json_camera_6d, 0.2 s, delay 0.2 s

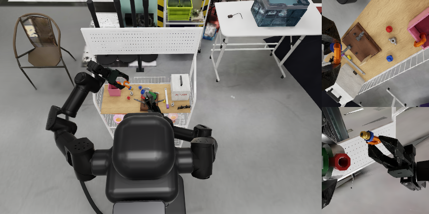R -104 -93 1233, -42 -87 -28, 45 6 -89, 60. L -222 -149 1226, 48 24 84, 49 -87 -3, 35. Camera 1268, 2 -50 -87
{"right": {"position": [-0.104, -0.093, 1.233], "rotation": [-0.787, 0.497, -0.366, 0.454, 0.065, -0.889], "gripper": 0.060}, "left": {"position": [-0.222, -0.149, 1.226], "rotation": [-0.726, -0.431, 0.535, 0.492, -0.870, -0.032], "gripper": 0.035}}

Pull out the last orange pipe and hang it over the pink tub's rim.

{"right": {"position": [-0.085, -0.080, 1.246], "rotation": [-0.686, 0.378, -0.621, 0.634, -0.106, -0.766], "gripper": 0.019}, "left": {"position": [-0.244, -0.159, 1.262], "rotation": [-0.623, -0.669, 0.405, 0.706, -0.704, -0.076], "gripper": 0.000}}
